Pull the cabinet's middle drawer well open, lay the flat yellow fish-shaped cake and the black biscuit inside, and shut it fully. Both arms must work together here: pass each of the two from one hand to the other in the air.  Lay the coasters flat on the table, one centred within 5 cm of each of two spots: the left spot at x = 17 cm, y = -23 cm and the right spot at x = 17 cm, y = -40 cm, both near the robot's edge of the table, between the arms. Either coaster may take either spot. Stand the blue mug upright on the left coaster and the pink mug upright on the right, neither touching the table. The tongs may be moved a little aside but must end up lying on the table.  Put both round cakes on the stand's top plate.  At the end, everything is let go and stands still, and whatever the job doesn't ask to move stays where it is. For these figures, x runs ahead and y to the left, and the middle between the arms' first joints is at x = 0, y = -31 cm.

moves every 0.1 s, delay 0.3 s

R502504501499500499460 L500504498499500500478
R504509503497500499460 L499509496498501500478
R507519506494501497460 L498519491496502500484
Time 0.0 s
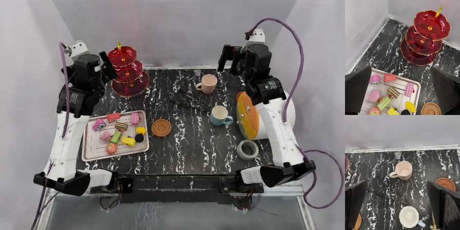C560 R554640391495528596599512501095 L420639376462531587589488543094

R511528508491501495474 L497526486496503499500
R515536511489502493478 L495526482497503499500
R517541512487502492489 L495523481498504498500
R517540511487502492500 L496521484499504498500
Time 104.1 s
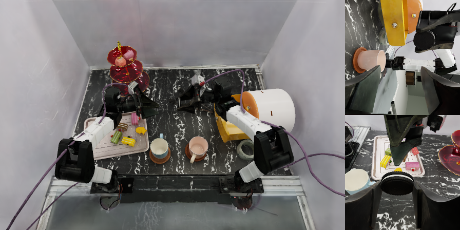C560 R500677367400509498498493600046 L475685365595517526520402490062

R554531479496497470490 L482528490512518519500
R555533478495497469490 L481526489512518518500
R554536478494497469490 L481525490513518519500
R551536477493497470490 L480526492513517520500
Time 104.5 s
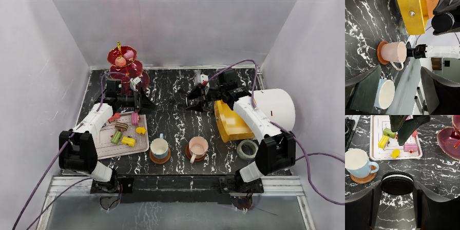C560 R510677367404529501497489599046 L472692366594531514534411471062

R546532479493497473490 L479526493513516521500
R544527483493497475490 L479525493513516521500
R543523487494498476490 L480524494514517521500
R543522489495498476490 L481523495514517521500
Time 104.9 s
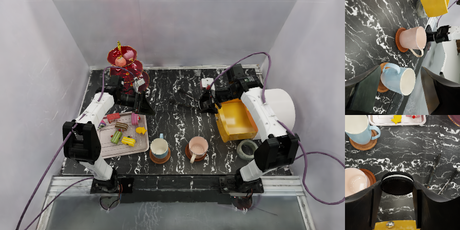C560 R525682363417555503495488599046 L468698365589545504542423452062

R543521489495499477490 L482523496514517521500
R543520490496499477490 L483523496513518521500
R543518491496500477490 L482523497513517521500
R543515491498499477490 L481522499513517521500
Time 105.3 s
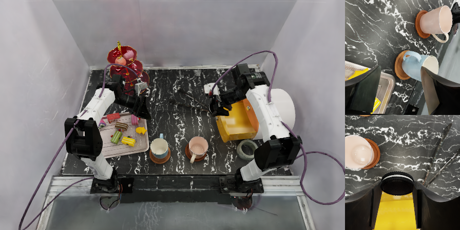C560 R538685360432574504493488599046 L463705364579561500546440435062

R543512491498499477490 L481522500514517521500
R542515490499499479490 L481522499514517522500
R540518490499500480490 L480523498513516522500
R530528491498499485490 L479523496513516522500
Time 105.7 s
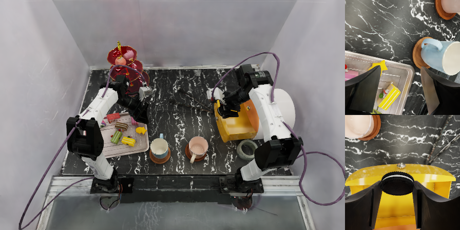C560 R550688360451587506491488599046 L459711364567574498543459419062

R522541491495499489490 L479522498514516521500
R513548495494499494490 L479518501517516521500
R507547499495499497490 L481513503517515519500
R503537501497499500490 L484508504515512515500
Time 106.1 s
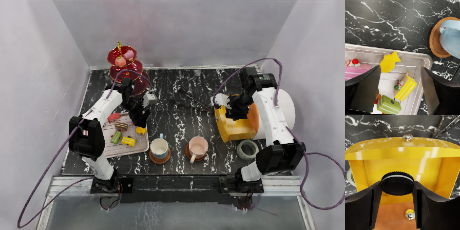C560 R560692357468594508489488599046 L454719363551586496535475410062

R501531501 L485506506513510513500
R500527500498499502490 L487506506512508512500
R499527498497499502490 L488506504511508511500
R499526497496499502490 L490504503510507510500
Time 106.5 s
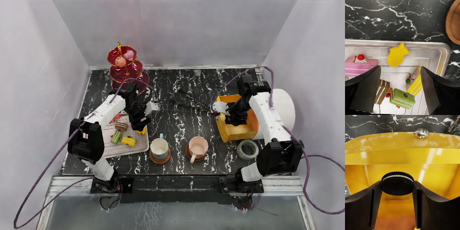C560 R562702357472596506489491599046 L451724363538592502524492403062

R499522496495500502490 L492500503508505508500
R498521495495500502490 L493497504506503505500
R498521494495500502490 L495496503504501503500
R498524493494500502490 L496496501503500502500
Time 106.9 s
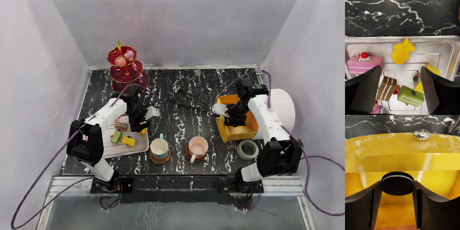C560 R562706358472596507489490599046 L448727363530595506516501401062

R498524492494500502490 L496496500502499502500
R498520493494500502490 L496496499
R498518493494500502490 L497496499
R498515493494500502490 L498498498
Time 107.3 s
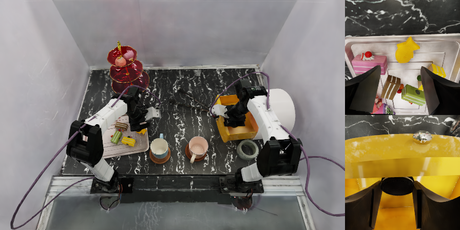C560 R562708358472596507489489599046 L448727364529595508515504401062

R498515492493500502490 L499500498
R498515491493500502490 L500501498
R498515491493500502490 L500501498
R498514492494500502490
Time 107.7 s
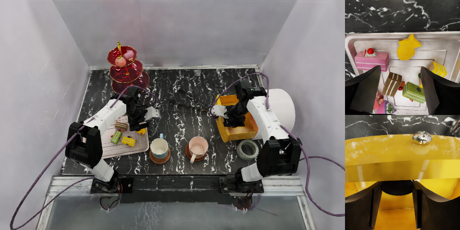C560 R562709358472596508489489599046 L447726364528596510515506401062

R498511494495500503490
R497507497496500503490
R497503499498499503490
R496501500
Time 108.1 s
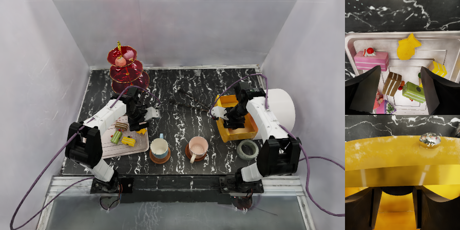C560 R563711357473596504489492599046 L447726364527596510515506401062

R497499500
hold
hold
hold
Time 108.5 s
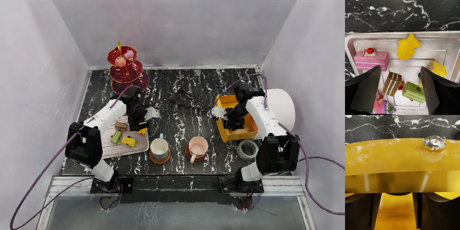C560 R562713356471596502489495599046 L447726364527596510515506401062

hold
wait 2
R500499501501500499514 L501505500500500500486
R500499501501500499513 L502510500500500500486
R500499500501500499513 L502521500500500500490
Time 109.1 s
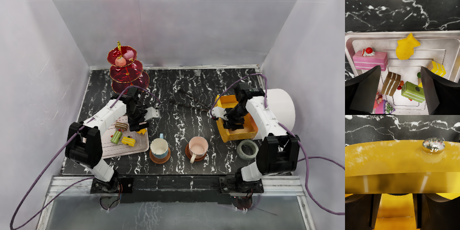C560 R562713356470595502488494599046 L447726364527596509515505401062

L502530502
R500494500 L502532506
R501489499 L503531509
R501474500501501500500 L504525511503500499500
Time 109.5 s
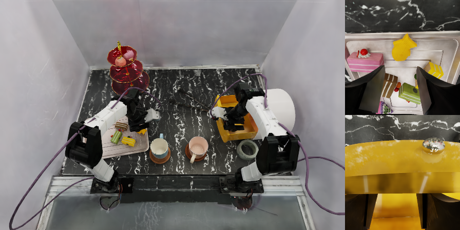C560 R562713356470595502488494599058 L447730361527596507515503401049

R501460501503501500500 L504521511504500499500
R500449502508500502500 L503514510504500499500
R500447498511500503500 L503510509503500499500
R500447493513500504500 L502506509
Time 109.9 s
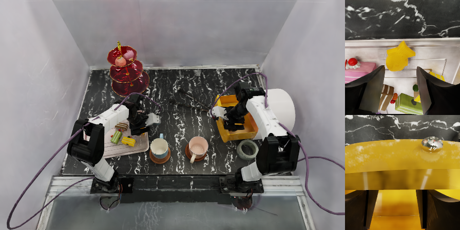C560 R562708358470595504488492599058 L447737361527596507515503401049

R489447494512499510500 L502506507
R478449497510498516500 L501506506
R467463500503498521500 L501505506
R462475501498497524500 L501505505
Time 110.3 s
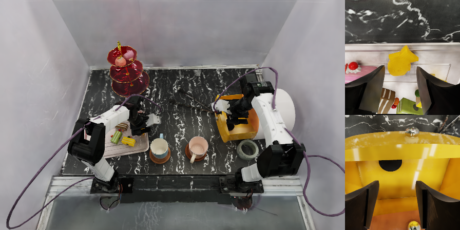C560 R562694358467593515489481597058 L447738362527596508515504401049

R458485501494497525500 L500503503
R455490502492498526500 L500501502
R453491502491498526500
R452489503492498527500
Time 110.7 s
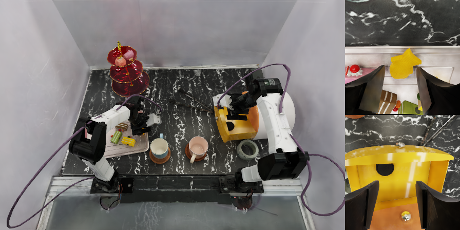C560 R553686359450585516490476597058 L448740363527596509515505401049

R451489505493498528500
R451490507493499528500
R451491506493499528500
R451494505491498528500
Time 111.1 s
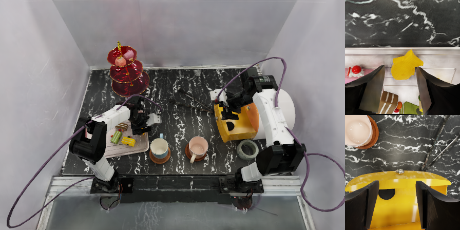C560 R544685359435575509492482598058 L448740364528596510515505401049

R452495506491498528500
R452494507491498528500
R453493506491498528500
R453491507492497528500
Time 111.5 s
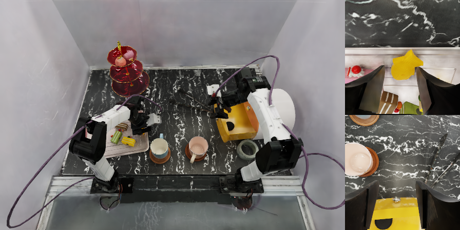C560 R530684361418557503494486599058 L448740364528596509515505401049

R454489507492497528500
R454486507493497529500
R466484506496497522500
R469478505499497521500
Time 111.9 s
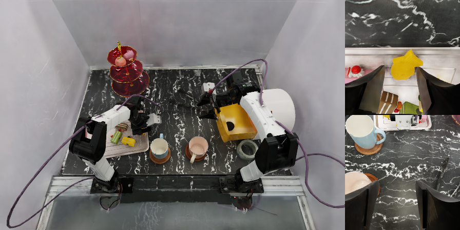C560 R518687362407537498496494600058 L448740364527596509515505401049

R472471505502497520500
R472476502501497519500
R480476501501497515500
R483474502503497514500
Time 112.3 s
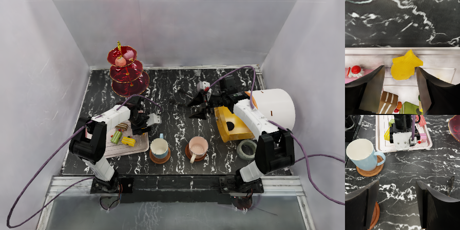C560 R508688364402520496496501600058 L448740364527596509515505401049

R486479502502497512500
R485489501500497510500
R486494500499498508500
R487494501499499508500
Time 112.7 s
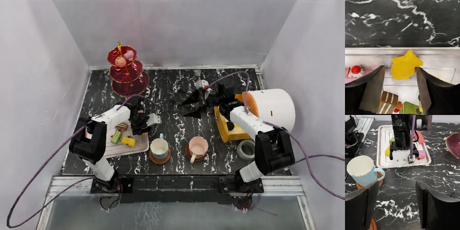C560 R503684365400507495495500600058 L448740364527596509515505401049

R488492500500500508500
R488493501499500508500
R491494501499500506500
R495495501500501504500
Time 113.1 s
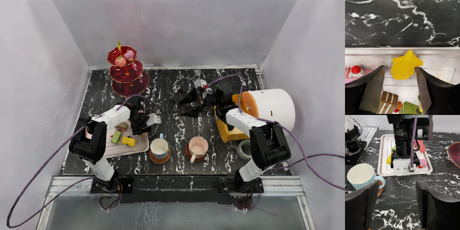C560 R500684365400501492492501600058 L448740364527596509515505401049

R497495501500502503500
R498497501
R498498501
R498500501
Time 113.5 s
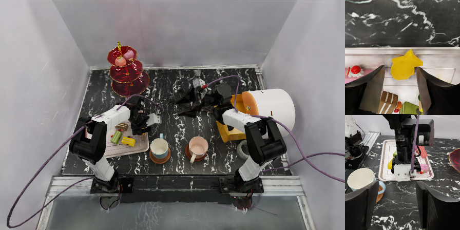C560 R498683365401497490490501599058 L448740364527596509515505401049

R498500502
R498500503
R499500504
R500501503
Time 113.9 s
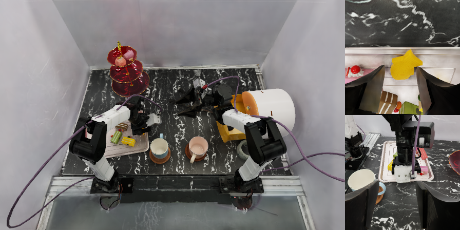C560 R498682364401496489489500599058 L448740363527596509515505401049

R500501502
R500501501
hold
hold
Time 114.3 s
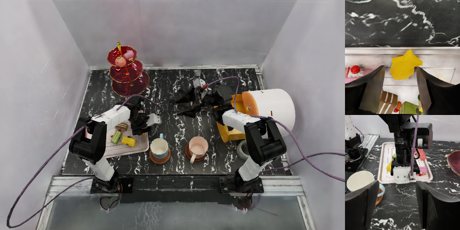C560 R497682365401495491491501600058 L448740363527596509515505401049

hold
L500500500500500500460
L500500500500500500460
L500500500500500500462
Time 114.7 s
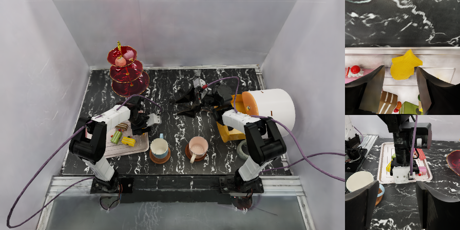C560 R497682365400495492492501600058 L448740363527596509515505401049

L500500500500500500465
L500500500500500500465
L500500500500500500465
hold
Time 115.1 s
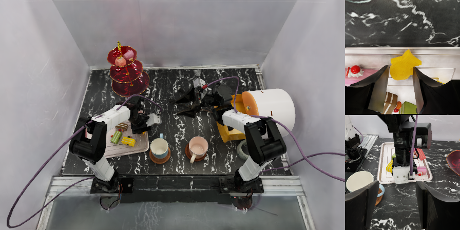C560 R497682365400495492492501600058 L448740363527596509515505401036

hold
hold
hold
L500495500
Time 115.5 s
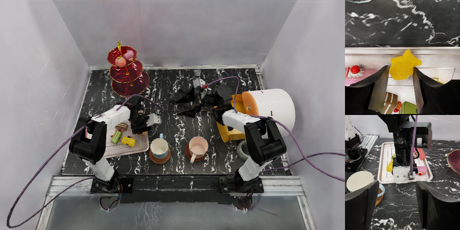C560 R497682365400495492492502600058 L448740363527596509515505401036

L500490500
L500477501
L501465503
L507452506499497495490
L512445508496493491490
L516450505491490486490
L517459500486487483490
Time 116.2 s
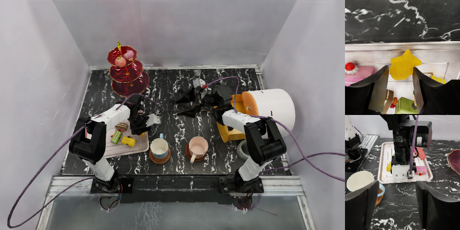C560 R497682365400495492492502600058 L447736362526596505515501401035

L517470494481485481490
L520476492478485481490
L522477493478485480490
L523474494479485479490
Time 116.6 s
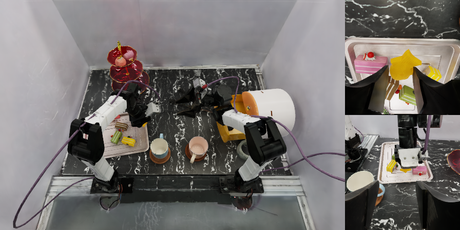C560 R497682365400495492492502600058 L451722365536593503524494403035

L524471496479484479490
L524470497479484479490
L525470498479484478490
L524470497479484478490
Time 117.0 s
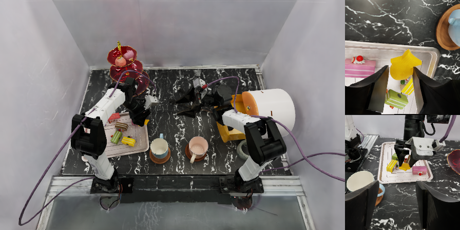C560 R497682365400495492492502600058 L455717364550586493535472411035

L524469497479484478490
L524467499480484478490
L525466501480484477490
L524466502480483477490
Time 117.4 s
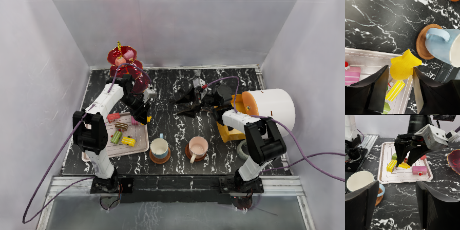C560 R497682365400495492492502600058 L460712363564576486541451423035

L524465503480483477490
L523465504480483477490
L523465505481484477490
L522466505481484477490
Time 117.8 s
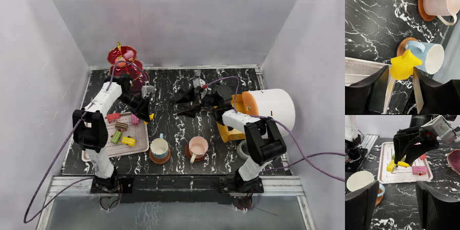C560 R497682365400495492492502600058 L464706362575564484542435437035

L521466505482484477490
L521464505483484476490
L520458506485483476490
L519453507487484475490
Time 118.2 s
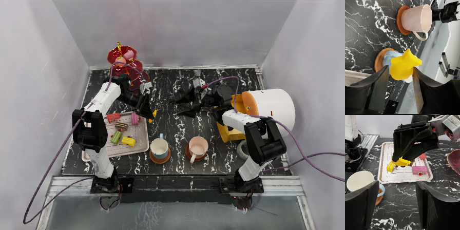C560 R497682365400495492492502600058 L470700361587547486539416463035

L519451509488484475490
L519452510489486475490
L522453511490487476490
L526452511490488476490
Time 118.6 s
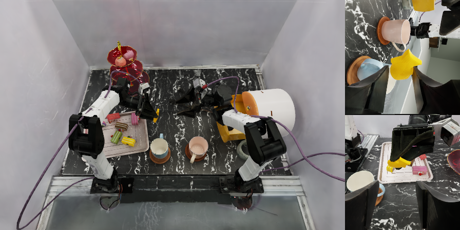C560 R497682365400495492492502600058 L475695360595532496531406487035

L527456508494492480490
L527459504498496484490
L523463502503498487490
L518467504507498491490
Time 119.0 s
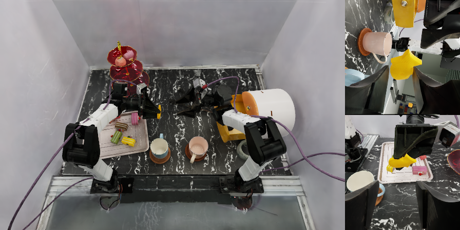C560 R497682365400495492492501600058 L478692363598520505520402503035

L513474505508498494490
L511481504508498496490
L511485502507499497490
L509487502507499498490
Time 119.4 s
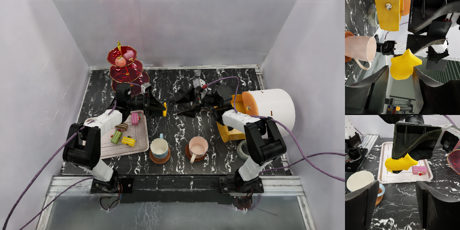C560 R497682365400495492492501600058 L485687363599511507511401509035

L506489502507500498490
L504489502507500498490
L503489502507500498490
L503489502507500498490
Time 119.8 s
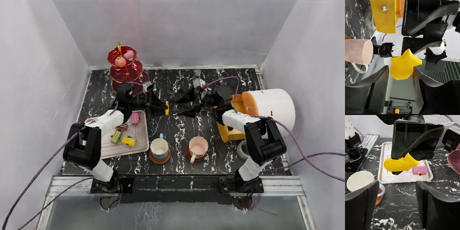C560 R497682365400495492492501600058 L487685363599510508510401509035

L503489502507500498490
L502490502506500498490
L502491502505500498490
L501493502504500499490
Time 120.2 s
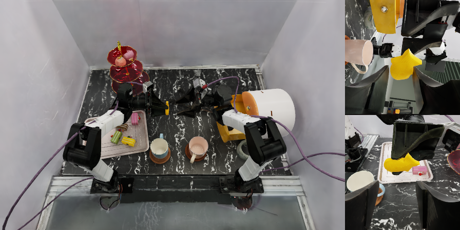C560 R497682365400495492492501600058 L487685363599510508509401508035

L501494501
L500496501
L500497501
L500498500
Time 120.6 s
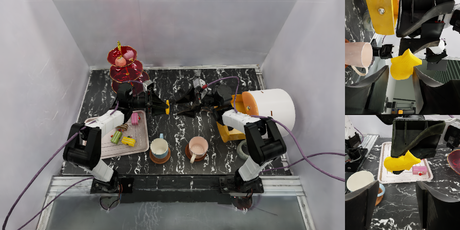C560 R497682365400495492492501600058 L488683364599508508508400504035

hold
hold
hold
R496501500499500500522
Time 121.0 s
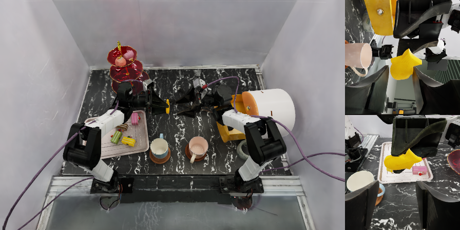C560 R497682365400495492492501600058 L488683364599508508508400503035

R492503499497500500522
R483506498493500499516
R478508499491500499500
R479507502490502499500
R482506505491503499500
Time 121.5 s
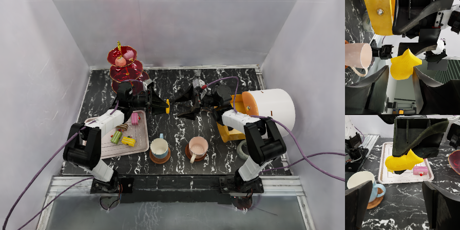C560 R496683364401495490490502600079 L488683364599508508508400503035

R485504506492504499500
R485502506493504499500
R487502506493504499500
R488503506494504499500
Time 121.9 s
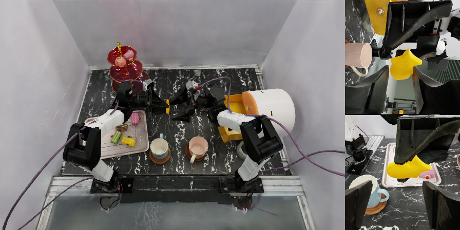C560 R490684362401495488487506599079 L488683364599508508508400503035

R489503506495504499500
R489503506495504500500
R489502505496504500500
R492502506496504500500
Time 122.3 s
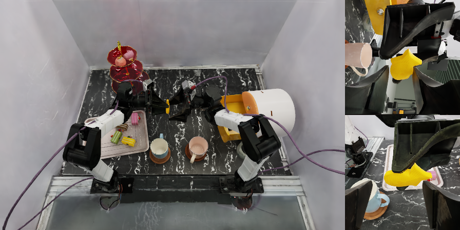C560 R487684362401495488488508599079 L488683364599508508508400503035

R495500506497504500500
R497500506497503500500
R498500506497503500500
R498501506497503500500
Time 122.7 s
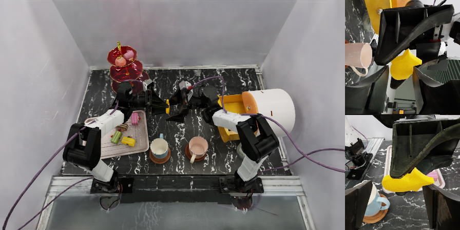C560 R484685362401495489488510599079 L488683364599508508508400503035

R498501506497503500500
R498501505497503499500
R499500503497502500500
hold
